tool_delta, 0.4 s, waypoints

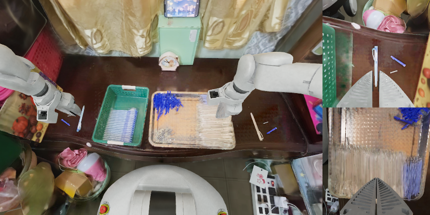R 254 675 301, 0 100 0, -3 0 100, 0. L -422 675 322, 0 99 10, -100 0 0, 15. Camera 722, -2 89 46, 100 2 0

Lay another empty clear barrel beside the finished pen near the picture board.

R492500495500500500500 L500500500500500500499
